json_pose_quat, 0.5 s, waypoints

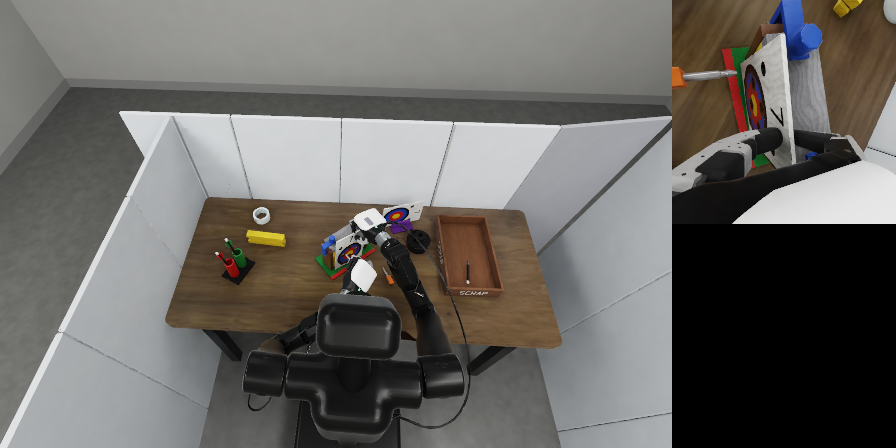R 521 -23 163, 17 39 -91, 84 42 34, 4, tips -5 132 176, -4 153 173, -14 122 115, -33 124 111, -52 127 109. L 406 -25 141, 76 16 -63, 49 -77 40, 18, tips 9 124 178, 7 161 174, 17 124 115, 36 124 110, 55 128 108. Camera -186 30 1253, 57 1 -82, 1 -100 -1
{"right": {"position": [0.521, -0.023, 0.163], "rotation": [0.025, -0.491, -0.844, -0.216], "gripper": 0.004, "thumb": [-0.005, 0.132, 0.176], "index": [-0.004, 0.153, 0.173], "middle": [-0.014, 0.122, 0.115], "ring": [-0.033, 0.124, 0.111], "little": [-0.052, 0.127, 0.109]}, "left": {"position": [0.406, -0.025, 0.141], "rotation": [0.072, 0.841, 0.330, 0.423], "gripper": 0.018, "thumb": [0.009, 0.124, 0.178], "index": [0.007, 0.161, 0.174], "middle": [0.017, 0.124, 0.115], "ring": [0.036, 0.124, 0.110], "little": [0.055, 0.128, 0.108]}}

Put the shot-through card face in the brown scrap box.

{"right": {"position": [0.478, -0.055, 0.201], "rotation": [-0.075, -0.459, -0.862, -0.202], "gripper": 0.000, "thumb": [-0.005, 0.131, 0.177], "index": [-0.004, 0.154, 0.173]}, "left": {"position": [0.355, 0.088, 0.133], "rotation": [0.065, 0.901, 0.108, 0.416], "gripper": 0.000}}
